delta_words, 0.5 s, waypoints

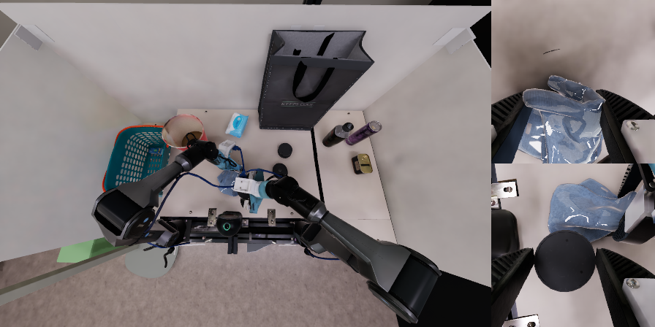R -1 597 57, -45 89 7, 18 2 98, 74. L -59 656 165, 35 94 -5, 85 -34 -40, 73. Camera 690, 0 96 28, 100 0 0

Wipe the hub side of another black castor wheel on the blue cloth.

R left 19 down 8 away 3 cw 5 close 18 L left 11 away 12 ccw 8 close 28
